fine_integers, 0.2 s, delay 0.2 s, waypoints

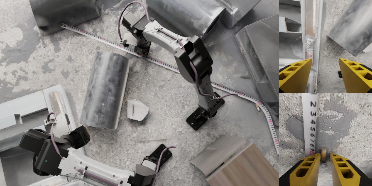R 420 -170 12, -1 0 -100, 56 -83 0, 21. L 304 299 199, 14 -5 -99, -29 -96 1, 61. Camera 182 81 981, 10 -9 -99, -69 -72 0
42008,-16994,1225,30027,9175,-158,2065,30440,29922,19934,30720,-4525,2312,6097

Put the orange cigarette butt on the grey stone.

41838,-16952,731,30159,9184,-162,1164,30424,29893,19897,30687,-4491,2310,6076
